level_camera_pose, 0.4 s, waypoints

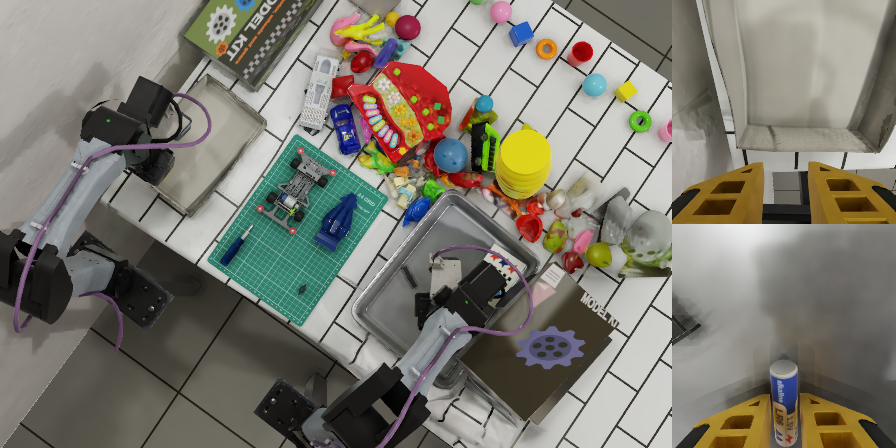R 206 1406 -27, 0 100 1, 100 0 -3, 12. L -308 1311 235, -1 100 0, 82 1 -58, 20. Camera 1422, 1 100 10, 100 -1 0
R552851243500600501600500497012 L423828309499600500582501442020

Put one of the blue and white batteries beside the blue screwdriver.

R552851243500600500600500497000 L423827309500600500582500442020
